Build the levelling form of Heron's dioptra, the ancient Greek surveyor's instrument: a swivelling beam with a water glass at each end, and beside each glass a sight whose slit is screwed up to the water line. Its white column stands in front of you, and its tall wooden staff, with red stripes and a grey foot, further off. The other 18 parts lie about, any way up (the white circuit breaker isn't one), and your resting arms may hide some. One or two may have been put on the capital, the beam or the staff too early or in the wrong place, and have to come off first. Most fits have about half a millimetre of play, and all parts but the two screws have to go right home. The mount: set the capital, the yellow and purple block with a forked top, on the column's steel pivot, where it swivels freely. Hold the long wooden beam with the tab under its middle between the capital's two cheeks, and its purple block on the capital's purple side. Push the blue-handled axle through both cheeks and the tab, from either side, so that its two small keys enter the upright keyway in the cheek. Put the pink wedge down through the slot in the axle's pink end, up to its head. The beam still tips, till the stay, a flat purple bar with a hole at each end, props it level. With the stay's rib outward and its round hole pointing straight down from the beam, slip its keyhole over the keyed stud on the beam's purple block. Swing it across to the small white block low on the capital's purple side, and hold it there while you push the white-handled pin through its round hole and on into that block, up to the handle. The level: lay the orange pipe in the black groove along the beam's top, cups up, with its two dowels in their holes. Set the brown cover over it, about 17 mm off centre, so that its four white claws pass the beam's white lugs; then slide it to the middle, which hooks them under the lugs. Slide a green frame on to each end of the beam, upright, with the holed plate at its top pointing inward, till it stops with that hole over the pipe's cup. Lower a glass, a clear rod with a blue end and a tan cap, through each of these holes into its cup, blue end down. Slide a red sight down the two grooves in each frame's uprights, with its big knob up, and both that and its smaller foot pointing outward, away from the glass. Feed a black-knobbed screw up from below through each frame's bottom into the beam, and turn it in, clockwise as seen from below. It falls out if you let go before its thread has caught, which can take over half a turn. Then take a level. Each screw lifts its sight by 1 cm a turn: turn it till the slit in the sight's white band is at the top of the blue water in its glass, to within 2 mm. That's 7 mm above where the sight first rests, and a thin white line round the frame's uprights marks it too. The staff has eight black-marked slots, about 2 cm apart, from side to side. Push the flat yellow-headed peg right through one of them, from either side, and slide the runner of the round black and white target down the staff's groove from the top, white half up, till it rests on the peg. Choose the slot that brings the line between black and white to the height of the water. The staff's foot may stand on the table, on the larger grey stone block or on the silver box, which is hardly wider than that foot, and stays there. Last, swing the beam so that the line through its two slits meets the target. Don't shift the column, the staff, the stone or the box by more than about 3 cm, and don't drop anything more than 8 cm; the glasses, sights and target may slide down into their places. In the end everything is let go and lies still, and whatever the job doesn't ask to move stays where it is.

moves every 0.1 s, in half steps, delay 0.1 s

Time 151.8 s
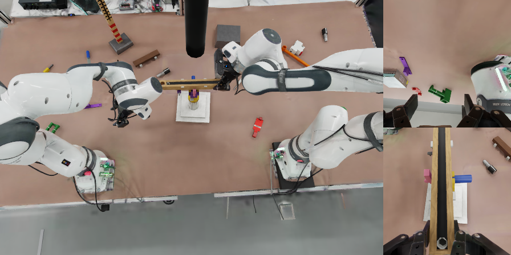C573 R526723371459591499496499600034e641618307 L399748339431570483530506405074e380619293

L386516527522424471500
L390522533524422473500
L391524539526422476500
L395532549527420478500
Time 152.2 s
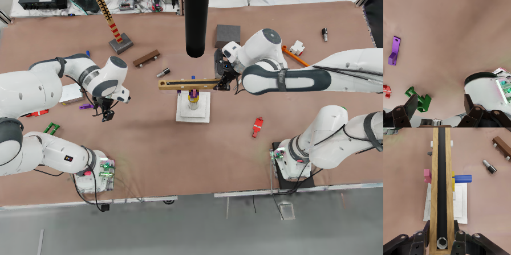C573 R526723371459591499496499600034e641618307 L381751343453581466566507425074e372618286

L396536555527420482500
L400544566527420484500
L403550574527420488500
L408564588525420490500
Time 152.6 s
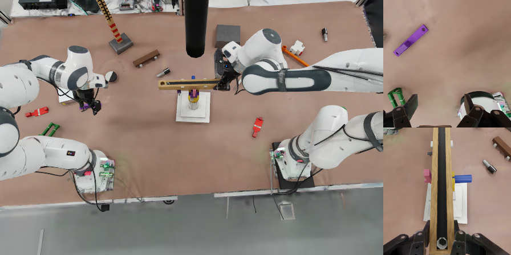C573 R526723371459591499496499600034e641618307 L365756351478590463591505458074e368618286

L411578601521422491500
L417584607516428495500
L421586611512436497500
L436574594506452500500
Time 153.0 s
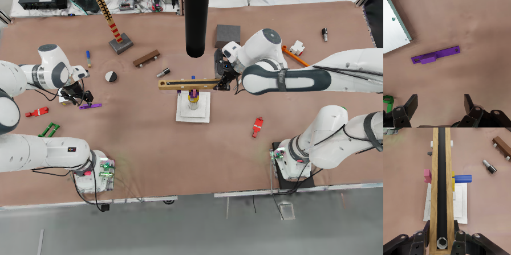C573 R526723371459591499496499600034e641618307 L354764363499596472600500496074e365618295

L449560575502464502500
L467540550500478504500
L478524535498488504500
L482514523500494502500
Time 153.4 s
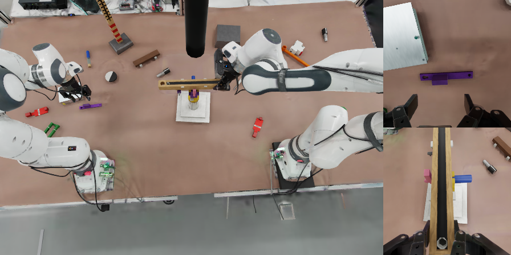C573 R526723371459591499496499600034e641618307 L348772371504596474599499513074e364621309

L485508517
L485508515
L485508513
L487510513
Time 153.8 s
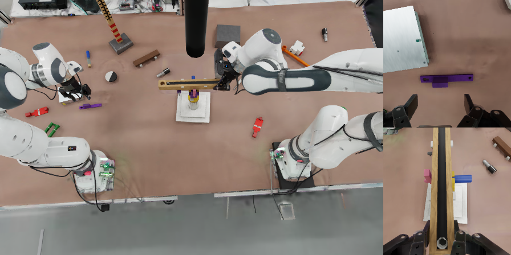C573 R526723371459591499496499600034e641618307 L348772372505597474599499514074e363621310

L489510509
L496510506
L498506502
hold
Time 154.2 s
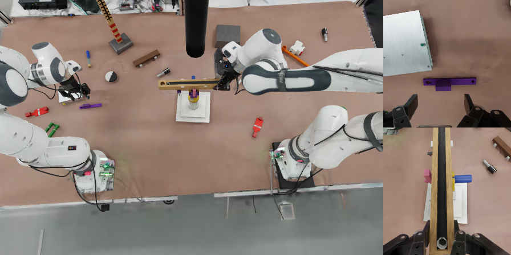C573 R526723371459591499496499600034e641618307 L346773374504597474599500516074e363622312

hold
L504496500
L502496500
L502496498
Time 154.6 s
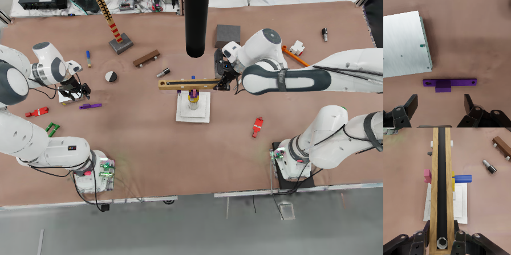C573 R526723371459591499496499600034e641618307 L346774374504596474599500515074e363622313

L500496498
L500496498
L500496498
L500496498
L500496498
L500500496
L500504496
L501516492
L501528488
L501540484
L501550480
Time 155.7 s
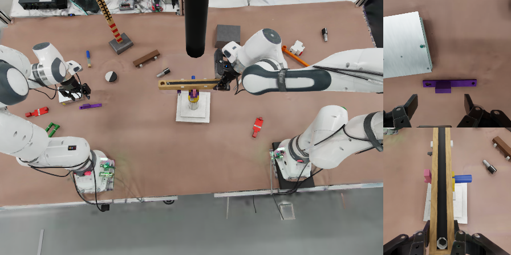C573 R526723371459591499496499600034e641618307 L346774374504597475599500516074e363622314

L503554480
L503554482
L503550484
L505546486
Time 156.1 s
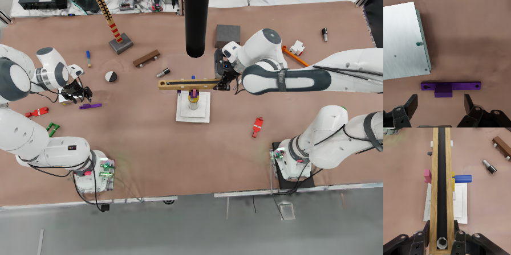C573 R526723371459591499496499600034e641618307 L346780372503597475599501516074e363623317

L505538488
L505534488
L503528490
L503522490
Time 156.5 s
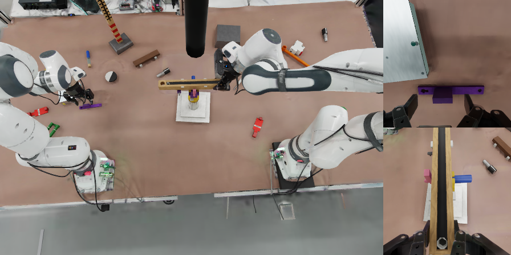C573 R526723371459591499496499600034e641618307 L346784371503597475599501516074e362625321

L503518490
L503514490
L503514492
L503514492
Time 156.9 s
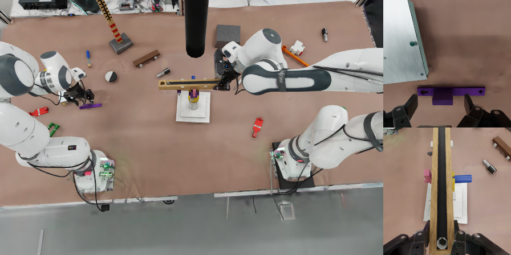C573 R526723371459591499496499600034e641618307 L346785371503597474599501516074e362625322

L503512492
L500510494
L500504496
hold
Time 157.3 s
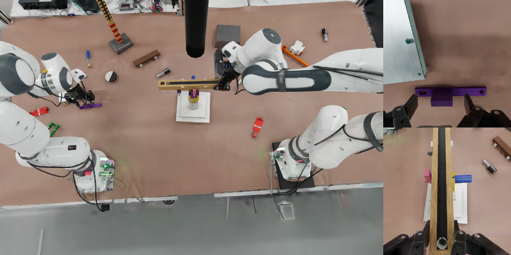C573 R526723371459591499496499600034e641618307 L346787370504597474599500516074e362626323

hold
hold
hold
L500498502500498500460
L500498502500498500460
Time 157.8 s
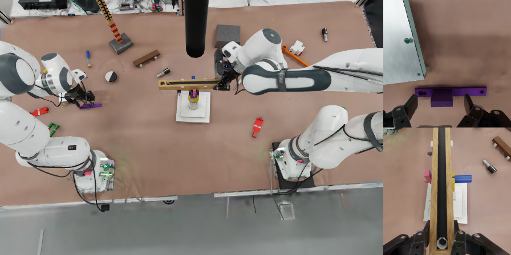C573 R526723371459591499496499600034e641618307 L346787370504596474599500515073e362626323

L500498502500500502460
L500498502500500502460
L500498502500500502460
L500498502500500502466
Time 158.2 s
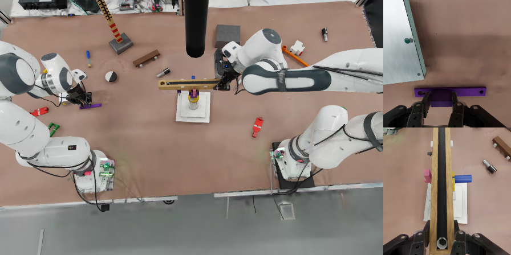C573 R526723371459591499496499600034e641618307 L347787370504597474599500516034e362626323

L500498502500500502466
L500498502500500502466
hold
hold
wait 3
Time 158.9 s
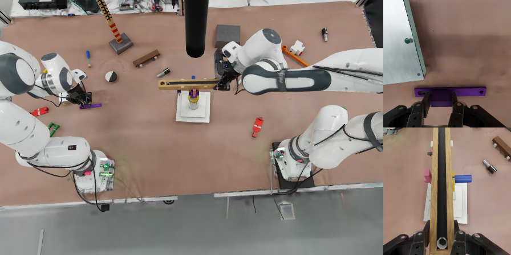C573 R526723371459591499496499600034e641618307 L347787370504597474599500516034e362626323

hold
hold
hold
hold
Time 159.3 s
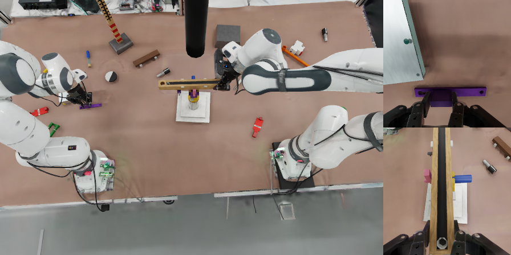C573 R526723371459591499496499600034e641618307 L347787370504597474599501516034e362626323

hold
hold
hold
hold
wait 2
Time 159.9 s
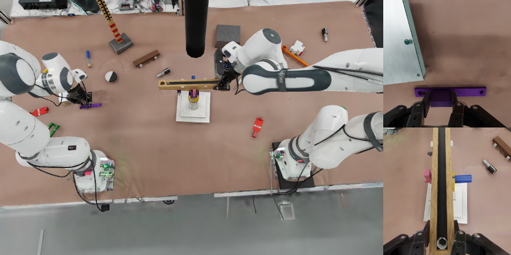C573 R526723371459591499496499600034e642618307 L347787370503597474599501516034e362626323

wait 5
L500492498
L500484498
L499466492498504500490
L499450486496506502490
L502436466490514507490
L505428450487522511490
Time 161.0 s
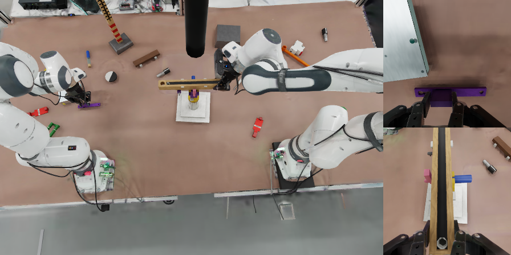C573 R526723371459591499496499600034e642618307 L345783370501596473599502513034e363624319

L521428425483536521490
L536434404478546527490
L563436392480554535490
L583436389481558539490
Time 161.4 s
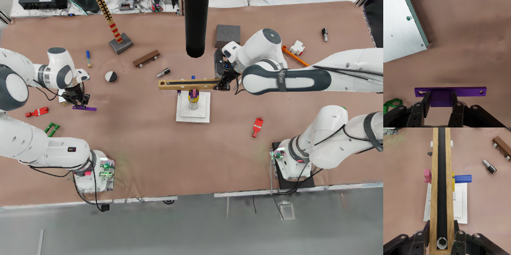C573 R526723371459591499496499600034e642618307 L346773361484592464599515492034e365620308

L603434392487560543490
L611432399493560546490
L616432407503560548490
L618432417509560549490
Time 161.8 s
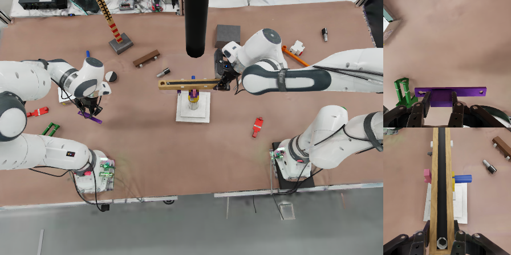C573 R526723371459591499496499600034e642618307 L363764346453582467586534462034e371618294

L623434428515558545490
L631438432517556541490
L642442437520552537490
L652444444522550535490
